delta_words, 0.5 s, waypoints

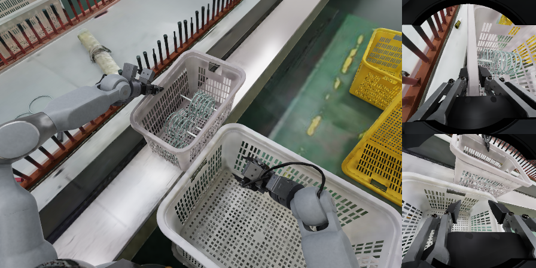R 134 779 361, -50 58 64, 53 -39 76, 65. L -182 818 766, 40 67 63, 88 -10 -46, 21. Camera 1078, 0 84 54, 100 0 0

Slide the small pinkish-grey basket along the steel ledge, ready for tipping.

R left 30 up 13 away 3 tipaway 1 ccw 11 tipright 5 close 1 L left 18 near 26 cw 2 close 21
